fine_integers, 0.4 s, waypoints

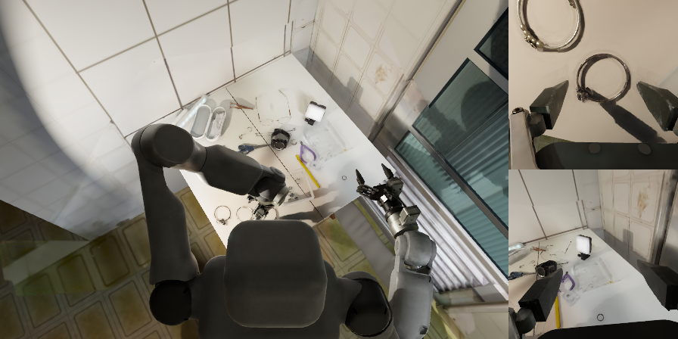R 425 -331 214, 93 26 -25, 27 -96 -2, 88. L 316 -4 24, 0 -1 -100, 78 -62 0, 80. Camera -39 25 1252, 39 2 -92, 3 -100 -1
42506,-33137,21432,-23341,-2942,-17950,8820,31588,-411,2390,28264,13615,-47,7987

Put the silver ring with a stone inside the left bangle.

42506,-33137,21432,-23341,-2942,-17950,8820,32019,-170,2945,28034,14032,-47,7990
